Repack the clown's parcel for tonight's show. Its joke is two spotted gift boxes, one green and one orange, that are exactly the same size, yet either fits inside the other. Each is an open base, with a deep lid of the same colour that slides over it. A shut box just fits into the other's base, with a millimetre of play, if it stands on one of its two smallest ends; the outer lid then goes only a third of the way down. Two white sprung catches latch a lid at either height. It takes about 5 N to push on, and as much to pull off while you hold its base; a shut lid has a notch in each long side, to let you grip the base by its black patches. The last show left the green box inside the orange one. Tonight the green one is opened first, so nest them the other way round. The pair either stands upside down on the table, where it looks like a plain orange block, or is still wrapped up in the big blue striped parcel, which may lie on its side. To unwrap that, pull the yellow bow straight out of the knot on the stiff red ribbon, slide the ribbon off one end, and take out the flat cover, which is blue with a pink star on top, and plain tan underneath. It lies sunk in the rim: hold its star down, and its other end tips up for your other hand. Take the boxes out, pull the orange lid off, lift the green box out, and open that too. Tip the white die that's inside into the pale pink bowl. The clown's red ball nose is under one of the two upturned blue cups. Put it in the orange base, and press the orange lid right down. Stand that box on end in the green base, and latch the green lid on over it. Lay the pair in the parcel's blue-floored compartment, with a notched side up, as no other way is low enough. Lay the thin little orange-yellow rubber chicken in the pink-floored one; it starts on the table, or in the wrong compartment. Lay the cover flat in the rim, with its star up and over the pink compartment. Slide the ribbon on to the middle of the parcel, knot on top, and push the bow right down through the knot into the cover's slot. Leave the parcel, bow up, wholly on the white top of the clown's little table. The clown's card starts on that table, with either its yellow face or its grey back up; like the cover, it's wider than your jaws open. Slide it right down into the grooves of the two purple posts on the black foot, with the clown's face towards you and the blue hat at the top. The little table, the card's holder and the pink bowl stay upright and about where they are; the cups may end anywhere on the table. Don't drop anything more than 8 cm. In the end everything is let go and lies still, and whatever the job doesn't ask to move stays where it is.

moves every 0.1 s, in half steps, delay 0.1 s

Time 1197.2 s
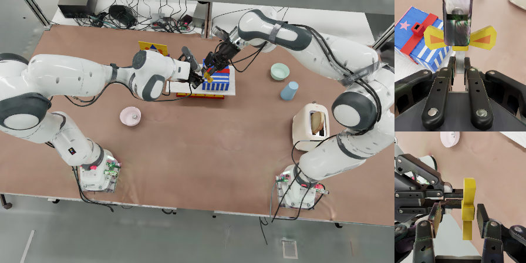C566 R516704412438573472565568533045e625629334 L512713409563572531544500410011e384625334

R494520496506498496500
R498516498506498496500
R500512500506498496500
R502508502504496496500
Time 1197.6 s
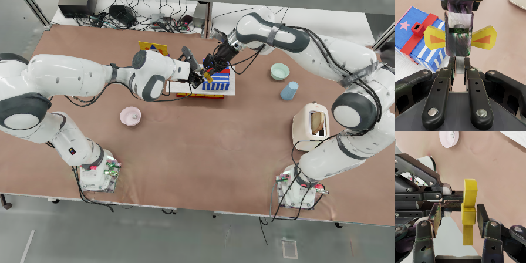C566 R514705411438573472565568534045e625629334 L512713409563572531544500410011e384625334

R502508502504496496500
R502508502504496496500
R502508502504496496500
R502508502504496496500
R502508502504496496500
R502508502504496496500
R502506504
